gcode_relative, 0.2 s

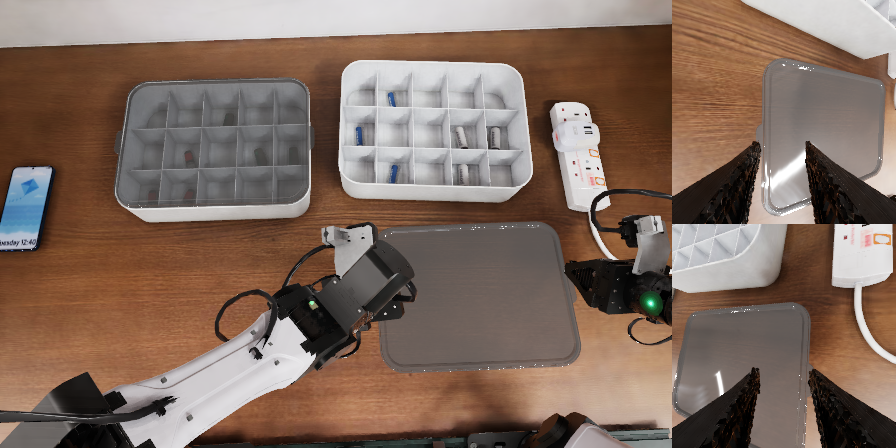R 251 -338 79, 54 35 -77, 7 -93 -37, 43. L 243 -38 73, 41 -37 -83, 0 -91 41, 43. Camera 66 24 793, 36 0 -93, -4 -100 -1

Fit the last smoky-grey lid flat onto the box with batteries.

T1 G91 G1 X-0.6 Y-1.6 Z-4.6 A-0.1 B0.0 C0.1 S43.6
T2 G91 G1 X-1.5 Y-2.3 Z-5.1 A0.0 B-0.1 C-0.2 S44.1
